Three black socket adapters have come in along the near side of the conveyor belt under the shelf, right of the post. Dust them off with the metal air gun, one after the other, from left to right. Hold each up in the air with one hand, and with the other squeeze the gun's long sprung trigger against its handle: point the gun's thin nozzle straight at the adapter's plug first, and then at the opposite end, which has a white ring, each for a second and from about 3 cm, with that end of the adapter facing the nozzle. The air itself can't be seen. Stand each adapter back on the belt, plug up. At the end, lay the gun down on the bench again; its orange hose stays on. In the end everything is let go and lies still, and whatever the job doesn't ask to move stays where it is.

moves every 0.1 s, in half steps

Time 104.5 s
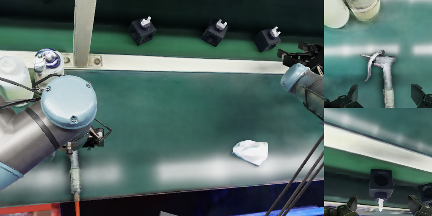C565 R652692384467565569410501456087 L492688292500600500600500509088

hold
hold
hold
hold
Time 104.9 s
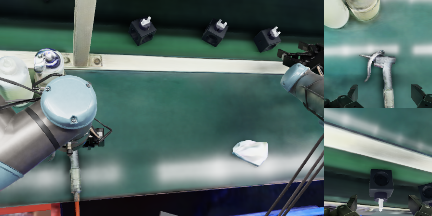C565 R652692384467565569410501456087 L492688292500600500600500509088

hold
hold
hold
hold
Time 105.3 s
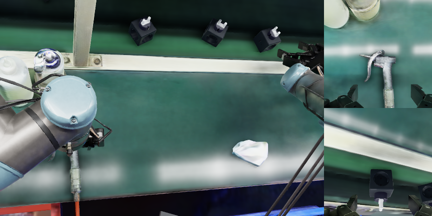C565 R652692384467565569410501456087 L492689292500600500600500509088

done
